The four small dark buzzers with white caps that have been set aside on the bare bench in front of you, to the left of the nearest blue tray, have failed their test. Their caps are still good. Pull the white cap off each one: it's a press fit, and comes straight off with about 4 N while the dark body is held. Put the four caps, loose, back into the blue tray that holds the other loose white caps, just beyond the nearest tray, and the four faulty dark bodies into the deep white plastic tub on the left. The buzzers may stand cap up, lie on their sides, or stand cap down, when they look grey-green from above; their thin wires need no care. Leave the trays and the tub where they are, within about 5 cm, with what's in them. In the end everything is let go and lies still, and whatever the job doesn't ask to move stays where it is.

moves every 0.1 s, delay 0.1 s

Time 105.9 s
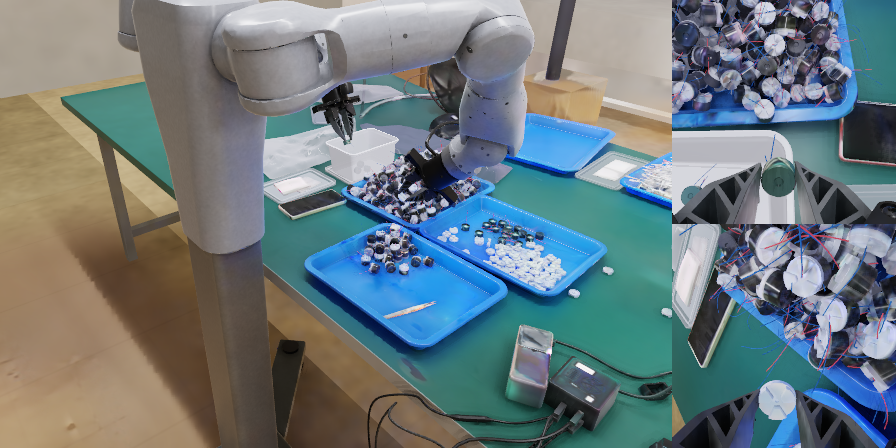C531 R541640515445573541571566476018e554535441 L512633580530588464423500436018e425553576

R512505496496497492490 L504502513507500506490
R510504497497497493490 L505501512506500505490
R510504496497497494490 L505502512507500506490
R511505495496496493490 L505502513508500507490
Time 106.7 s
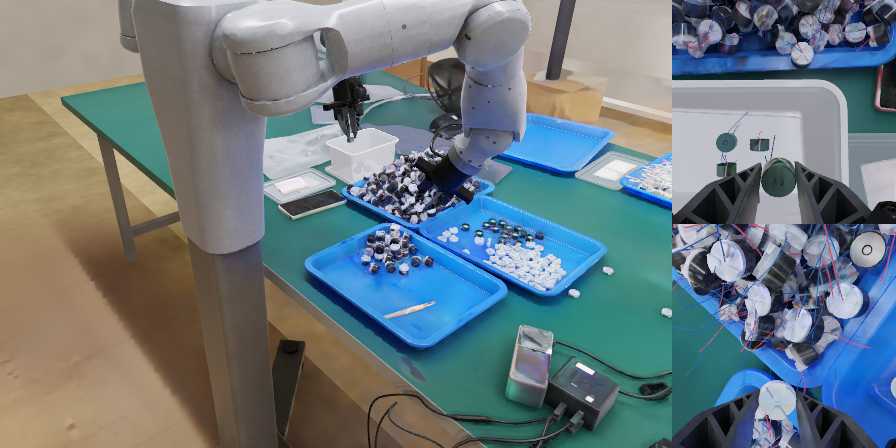C531 R550644510457586529583550476018e553532444 L514635590514598483423500436018e436550575

R511504496497496493490 L504505510508501507490
R511505495496496493490 L504507510509500507490
R510504497497497494490 L503507508507500506490
R510504497497497493490 L502509505505500504490
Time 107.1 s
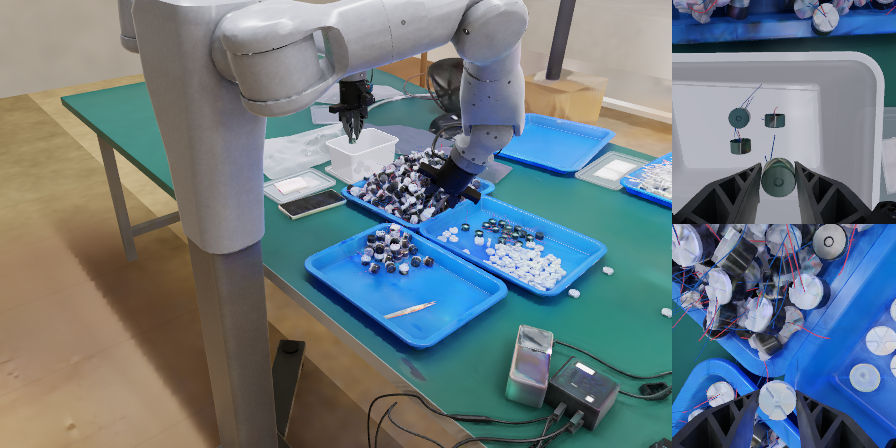C531 R554646508464591523589541478018e552531446 L515638595504600495423500436018e444550573

R512505495496497492490 L501512503504500503490
R509504496497497494490 L500513500502500503490
R509504496497497494490 L499514500
R511505496496497493490 L499515500
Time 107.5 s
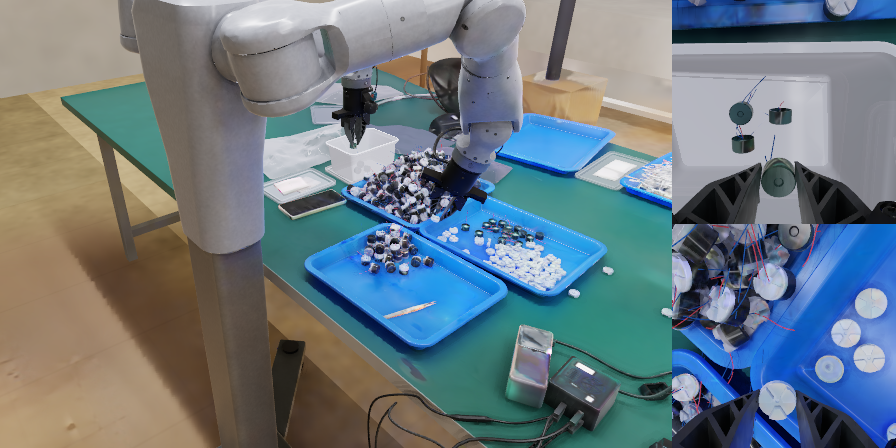C531 R558648506472595517593531480018e552530448 L516642596500600499423500436018e448551571

R510504496496497493490 L499514500
R510504496497496493490 L500513500
R509504496497496494490 L500513500
R508504497497497494490 L499513499
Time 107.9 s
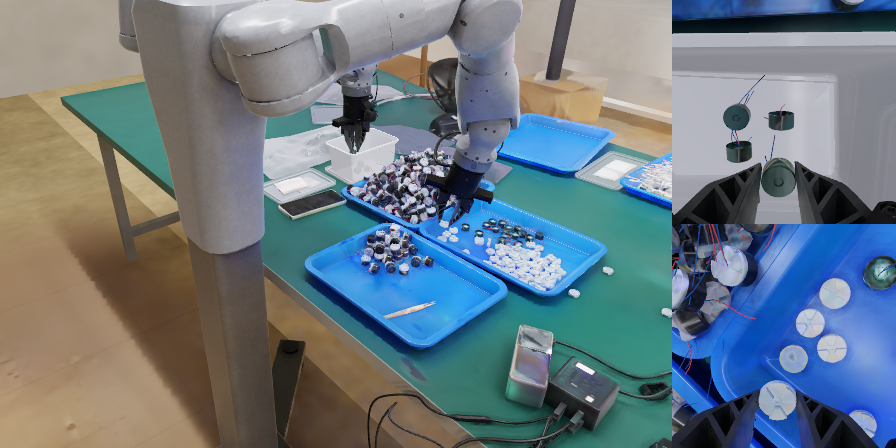C531 R563651503482598511597520483018e551529450 L516648596500600500423500436018e450554570

R506502499498498496490 L499509499
R504503499498498496490 L500508499
R505505498497498495490 L500508500
R504506498497498496490 L500509499
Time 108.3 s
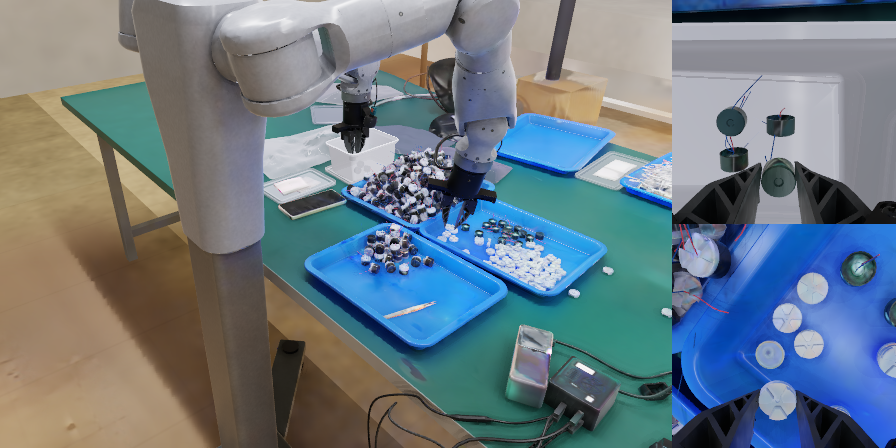C531 R566652502488599507598513485018e550529452 L516651596500600500423500436018e450556570

R503506498498498496490 L500508499
R504505498498498496490 L500508499
R501505500498498497490 L500507500
R500506500498498497490 L500505499
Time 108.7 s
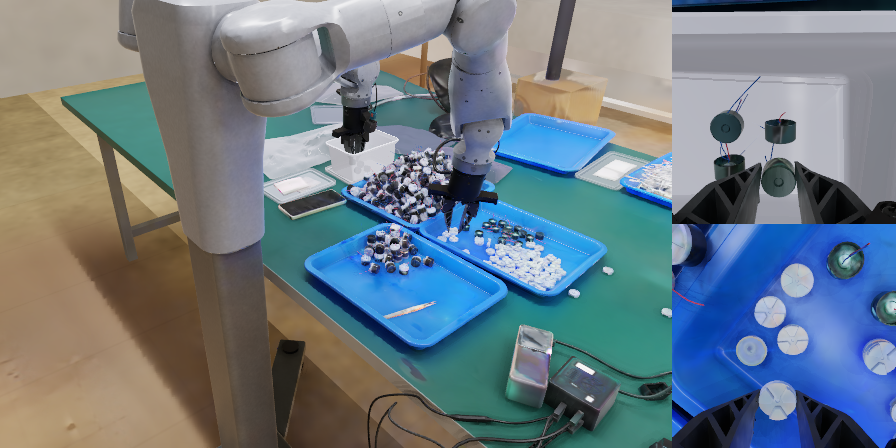C531 R568654501493600504599507486018e550530454 L516654596500600500423500436018e451558569

R500505500498498497490 L500504499
R500505500499498498490 L500504500
R499505501499499498490 L500504500
R500505500499499498490 L500504499
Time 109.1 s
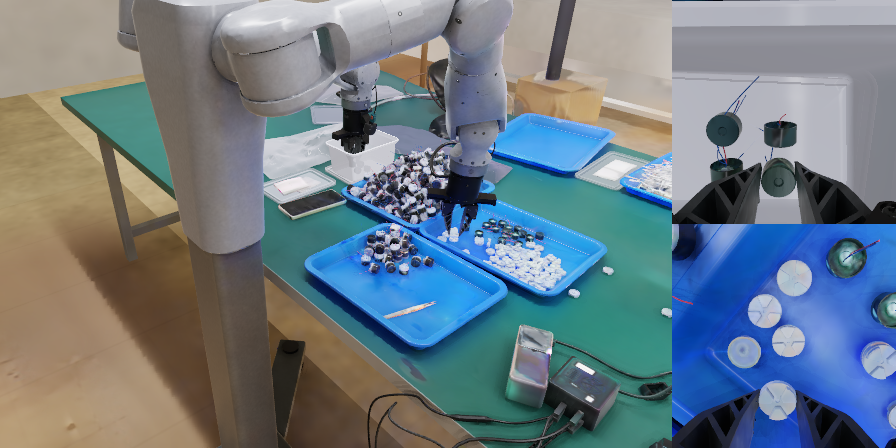C531 R568656501497600502599503488018e549531455 L516656596500600500423500436018e452559568

R499504501499499498490 L500504499
R500504501499499498490 L500504499
R498503501 L500503500
R499503501
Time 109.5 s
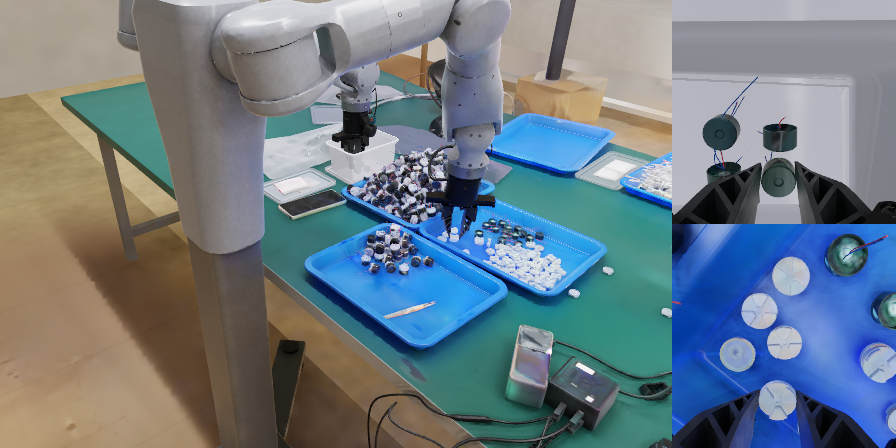C531 R568658501499600500599501489018e549532457 L516657596500600500423500436018e452560568

R500503501
R499504501
R499504502
R500505502
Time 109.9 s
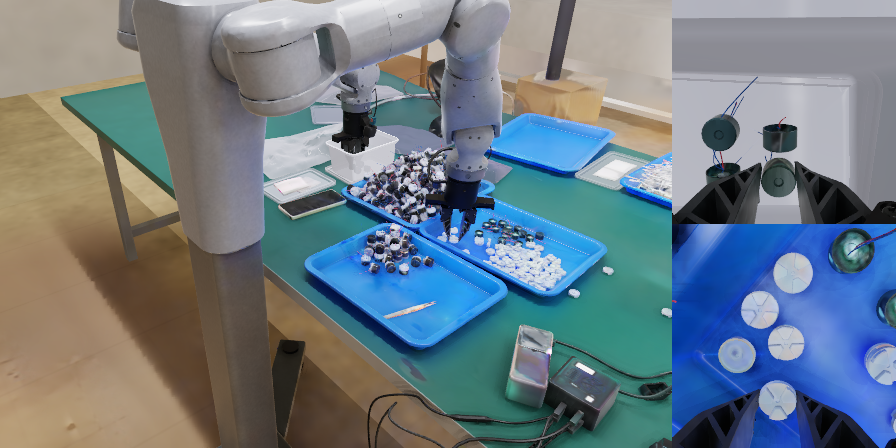C531 R568659500499600500599501489018e549532457 L516657596500600500423499436018e453560568

R500503502
R499501502500499499514 L500500499500500500514
R500500502500499499512 L500500499500500500510
R499500502500499500509 L500500500500500500508
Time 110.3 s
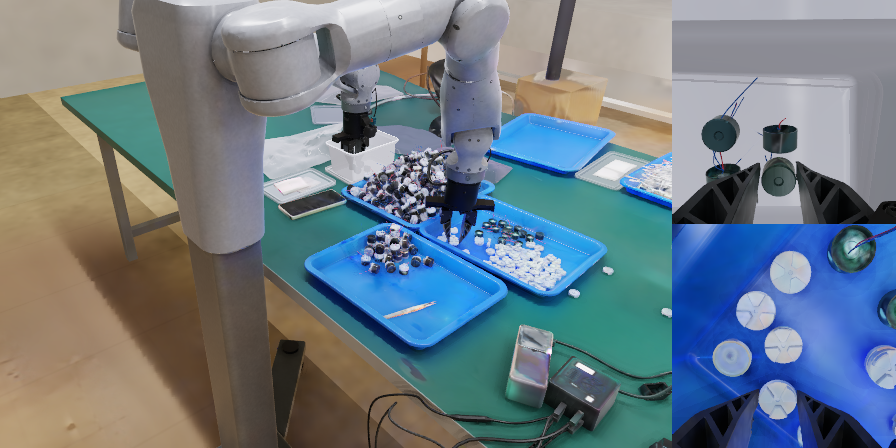C531 R569660500500600500599500489024e549533457 L516658596500600500423500436024e453560568

R499500502
hold
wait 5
R500497500 L500497500
R500494500 L500494500
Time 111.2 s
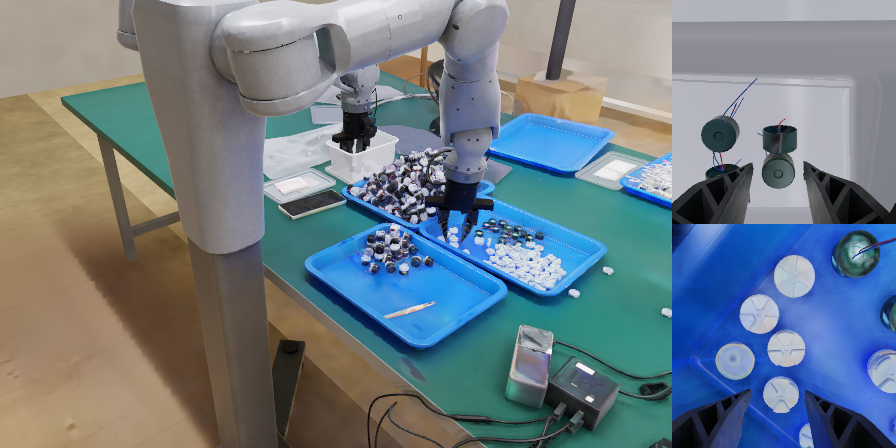C531 R568660501500600500600500490028e549533458 L516658596500600500423499436028e452560568

R500490500 L500489500
R500488499 L501487500
R501486499500501500510 L501486501501500500510
R501486499500501500510 L501486500501500500510
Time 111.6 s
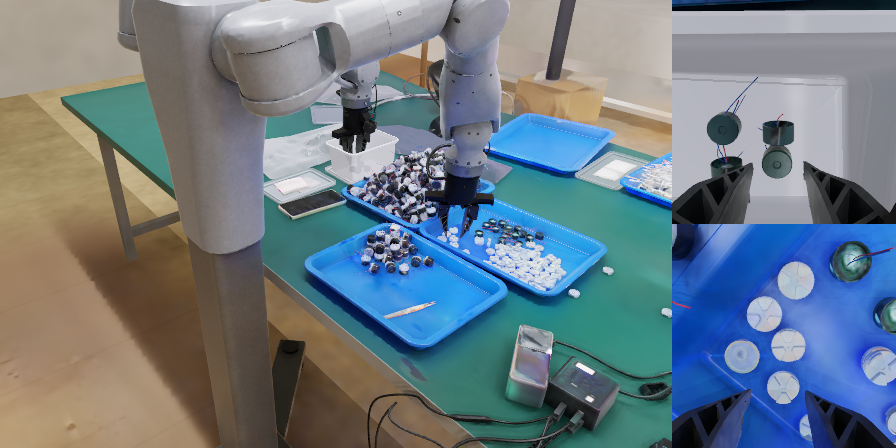C531 R568655501500600500600500490033e549530457 L516653596500600500423500436032e451557569

R501486499500500500505 L500486501500500500505
R500487498 L500486501
R501487498 L501486501
R501487498 L501486500
